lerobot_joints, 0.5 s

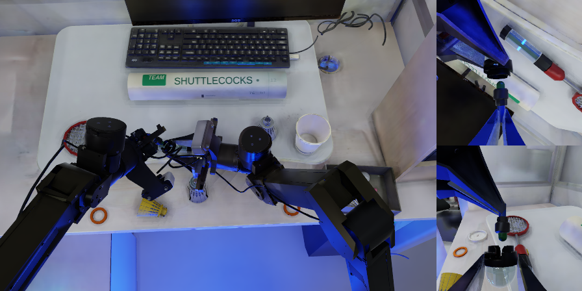R joints 33 120 62 58 -44 -3, 378 89 143, 22 97 -3, 97 -22 -1, 32. L joints -22 79 63 -23 1 132, 382 133 191, 67 -33 -66, -19 78 -59, 7. Camera 14 5 909, 43 -2 -90, -5 -100 -1
{"right_j1.pos": 32.8, "right_j2.pos": 120.3, "right_j3.pos": 61.6, "right_j4.pos": 58.0, "right_j5.pos": -44.3, "right_j6.pos": -3.0, "right_grip.pos": 37, "left_j1.pos": -22.1, "left_j2.pos": 78.9, "left_j3.pos": 62.7, "left_j4.pos": -22.6, "left_j5.pos": 1.1, "left_j6.pos": 131.6, "left_grip.pos": 8}

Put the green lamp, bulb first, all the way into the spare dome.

{"right_j1.pos": 32.8, "right_j2.pos": 120.3, "right_j3.pos": 61.6, "right_j4.pos": 58.0, "right_j5.pos": -44.3, "right_j6.pos": -3.0, "right_grip.pos": 0, "left_j1.pos": -22.4, "left_j2.pos": 78.8, "left_j3.pos": 63.5, "left_j4.pos": -23.6, "left_j5.pos": 1.8, "left_j6.pos": 131.7, "left_grip.pos": 0}
